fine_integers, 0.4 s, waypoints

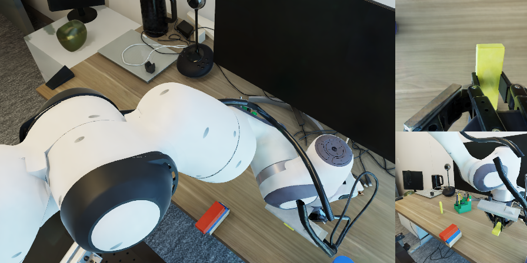R 659 -222 77, 12 2 -99, -4 100 1, 29. Camera 204 -279 887, 46 43 -78, 69 -73 0
65865,-22196,7665,-553,30164,246,2891

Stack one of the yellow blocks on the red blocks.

52390,-9835,11847,-445,30018,111,1153
